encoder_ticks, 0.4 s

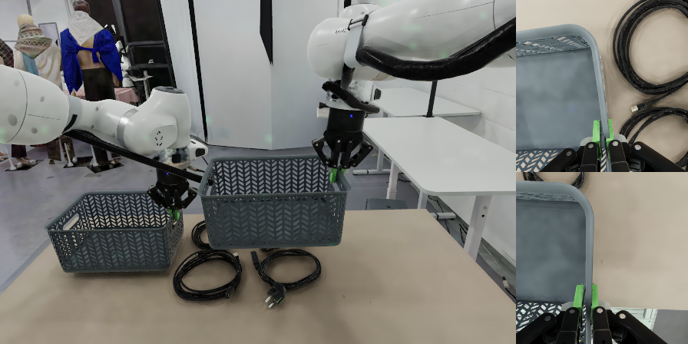R joints 15 4 0 -98 6 101 16, 554 -230 272, 0 9 -100, 0 -100 -9, 5. L joints -6 26 -20 -88 20 115 -31, 660 180 128, 12 10 -99, 0 -100 -10, 5. Camera -140 -63 569, 93 1 -37, 0 -100 -3
2218,2095,2052,935,2118,3199,2235,5,1983,2348,1822,1045,2277,3360,1698,5

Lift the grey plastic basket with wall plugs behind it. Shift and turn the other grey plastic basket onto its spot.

2219,2095,2051,936,2118,3199,2235,0,1982,2354,1825,1023,2281,3387,1696,0
